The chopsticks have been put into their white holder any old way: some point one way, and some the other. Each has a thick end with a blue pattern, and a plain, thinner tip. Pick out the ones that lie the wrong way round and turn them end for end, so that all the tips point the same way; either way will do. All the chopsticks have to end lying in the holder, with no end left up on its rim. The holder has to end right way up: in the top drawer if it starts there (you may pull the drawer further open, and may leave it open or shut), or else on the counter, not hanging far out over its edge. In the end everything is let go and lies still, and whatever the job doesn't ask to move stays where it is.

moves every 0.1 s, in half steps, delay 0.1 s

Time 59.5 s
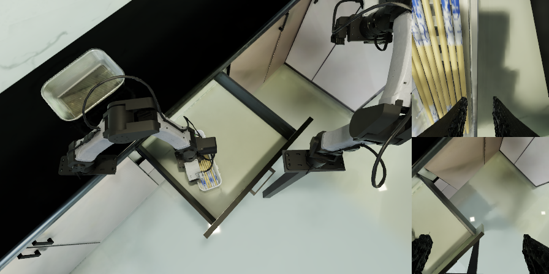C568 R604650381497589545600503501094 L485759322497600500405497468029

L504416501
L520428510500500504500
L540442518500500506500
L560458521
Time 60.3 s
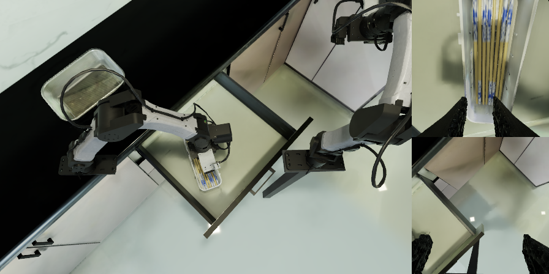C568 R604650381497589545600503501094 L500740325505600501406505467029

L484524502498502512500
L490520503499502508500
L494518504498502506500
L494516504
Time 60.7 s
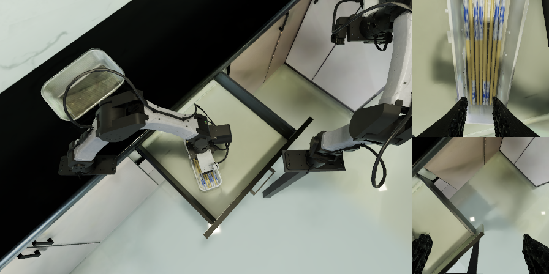C568 R604650381497589545600503501094 L498742325501600501406501467029

L497510503
hold
hold
hold
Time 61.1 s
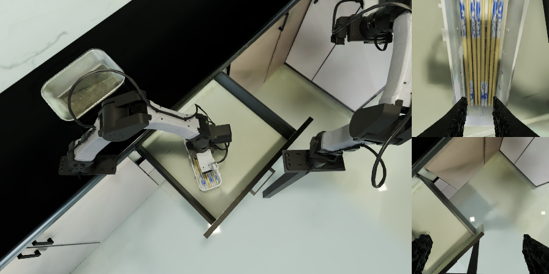C568 R604650381497589545600503501094 L497743326499600500405499467029

hold
hold
L497510497495500513470
L493520495490500526470
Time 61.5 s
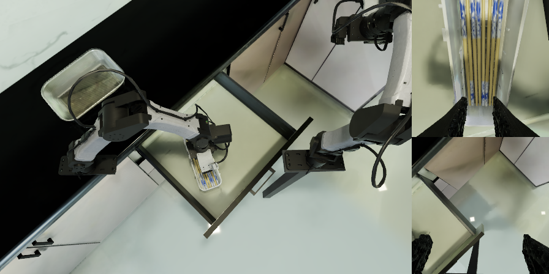C568 R604650381497589545600503501094 L497743326499600500405499468020

L493520495491500524489
L478520491488498530500
L468514490488498532500
L476514491486498531500
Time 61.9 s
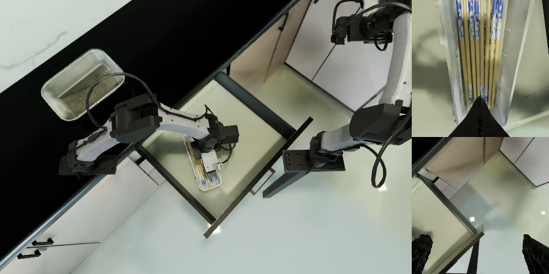C568 R604650381497589545600503501094 L499747326487599497406487468000

L474516490485498533500
L468516490485498533500
L466514489484498535500
L465508486488498532500
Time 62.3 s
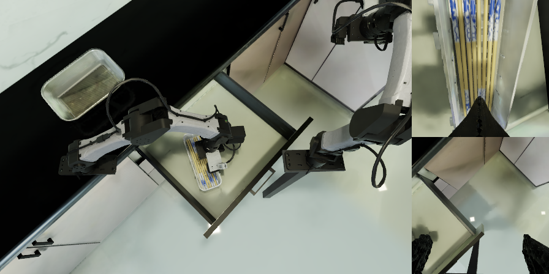C568 R604650381497589545600503501094 L500751327477597493408476468000

L468502488491498524500
L468496488491498518500
L472492489493498512500
L480496490495498509500
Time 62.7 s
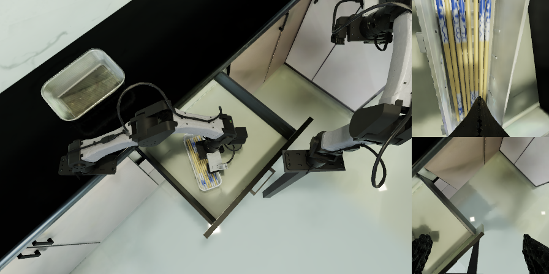C568 R604650381497589545600503501094 L497752326468594490411467469000

L484496492495498507500
L483498494495498507500
L485498494496498505500
L489498496
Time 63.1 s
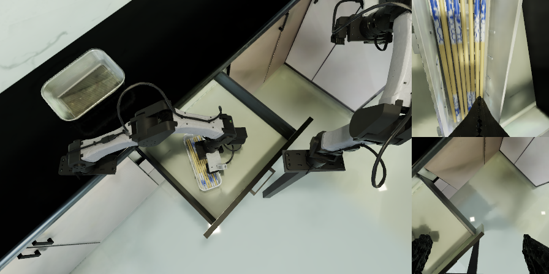C568 R604650381497589545600503501094 L497752325467594489411465469000

L491500496
L492500499
L496500500
hold
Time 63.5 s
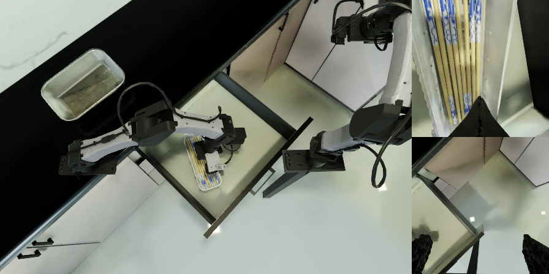C568 R604650381497589545600503501094 L495752325466593488412464469000

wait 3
L502496501
L502496501
L504496501
L506496500
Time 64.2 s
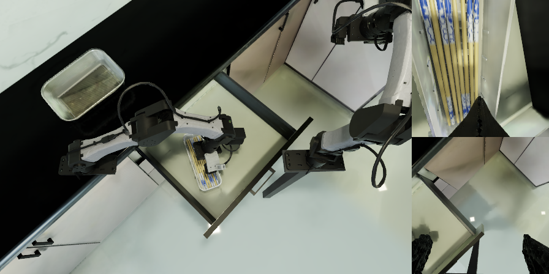C568 R604650381497589545600503501094 L495752325465593488413463469000

L506496500
L506524500
L506546500
L506564500
L506570500501498496500
L506572500
L508562501502498494500
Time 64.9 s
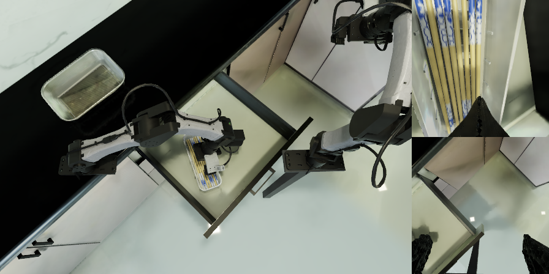C568 R604650381497589545600503501094 L494757325465593488413463469000

L506558500
L503556499
L498554499
L498548499
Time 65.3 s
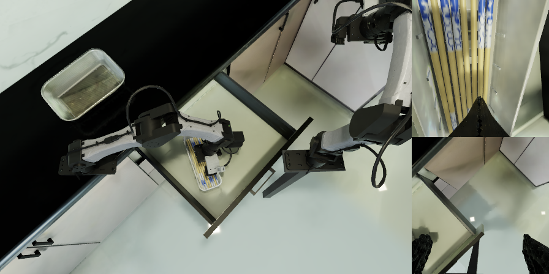C568 R604650381497589545600503501094 L495761325466593488412464469000

L498546499
L494546498500498500500
L490548498
L490544498
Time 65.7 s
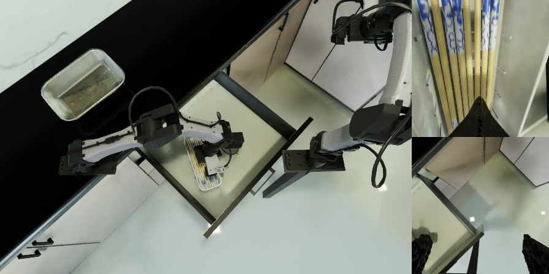C568 R604650381497589545600503501094 L495764325467594488412465469000

L493538497
L496532499
L496530499
L496530499
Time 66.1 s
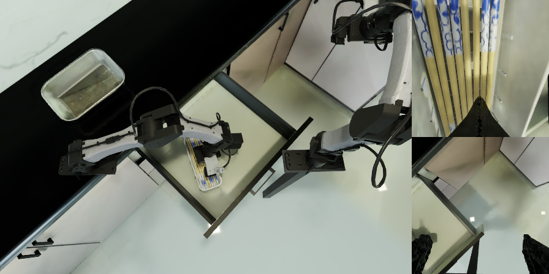C568 R604650381497589545600503501094 L495765325466593488412464469000

L496530499
L496526499
L496518499
L500508500
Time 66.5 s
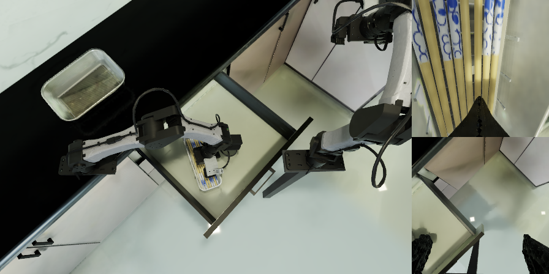C568 R604650381497589545600503501094 L494768325466593488412464469000

hold
hold
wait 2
L500498500499500502514
L500498500499500502513
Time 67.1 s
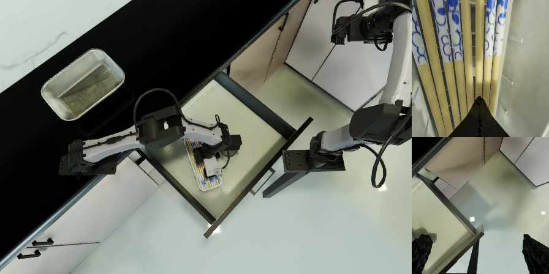C568 R604650381497589545600503501094 L494769325466593488412464469001

L500498500499500502510
L502496501
L504494501
L502494501
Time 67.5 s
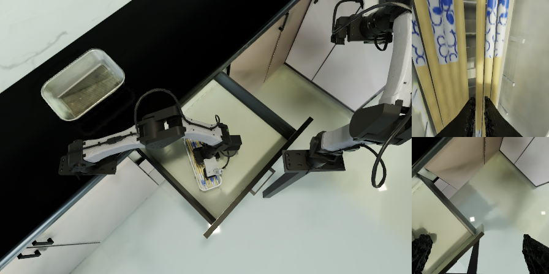C568 R604650381497589545600503501094 L494769325467593487412464469012

L496502499
L496508499
L496508499
L498506499
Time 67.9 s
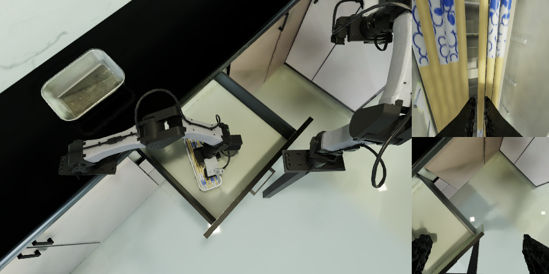C568 R604650381497589545600503501094 L494770325466593487412464469012

hold
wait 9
L498502499500500500494
L498504499500500500494
L498502499
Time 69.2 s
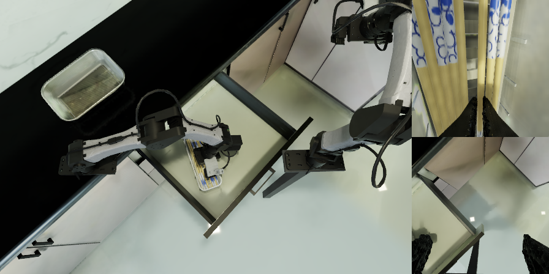C568 R604650381497589545600503501094 L494770325466593487412463469007

hold
L498488499
L498478499
L496444500
L494410500501500503500
L504384501501500498507
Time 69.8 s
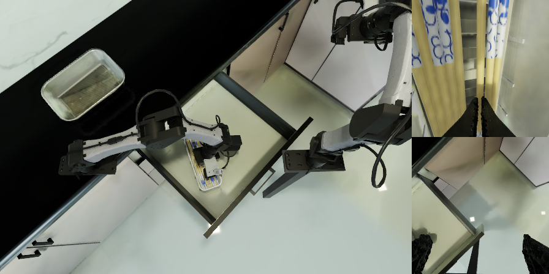C568 R604650381497589545600503501094 L493770324464592487413462469006

L522360504504500491500
L538370506509478476500
L542392508515456467500
L534422507520418460500
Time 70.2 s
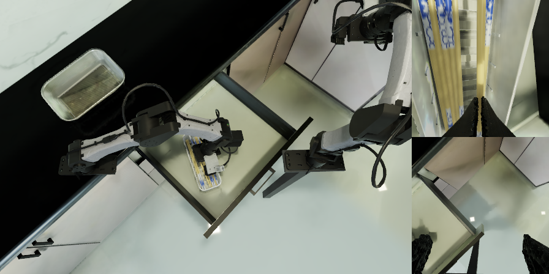C568 R604650381497589545600503501094 L494757325468594487413465464006

L541442510525388452500
L539452509529364460500
L550454511531350465500
L556456511530342471500
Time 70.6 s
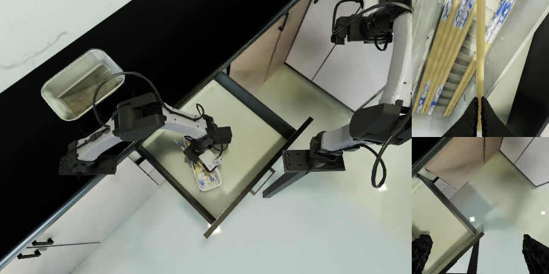C568 R604650381497589545600503501094 L489753325482598488440479423006

L546458509530338477500
L541460511530336484500
L536458512529336486500
L537458510526336489500
